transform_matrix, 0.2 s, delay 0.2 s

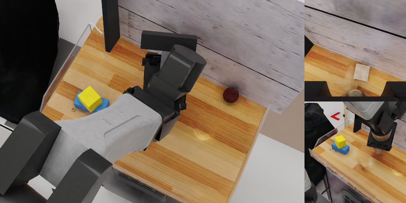R 347 -13 19, 64 24 -73, 34 -94 -1, 27. Camera 56 -129 791, 31 16 -94, 44 -90 0
matrix: 0.683 0.344 0.645 0.347 0.244 -0.939 0.242 -0.013 0.689 -0.008 -0.725 0.019; gripper: 0.027

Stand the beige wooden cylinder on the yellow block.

matrix: 0.637 0.348 0.688 0.342 0.248 -0.937 0.244 0.009 0.730 0.016 -0.683 0.087; gripper: 0.011
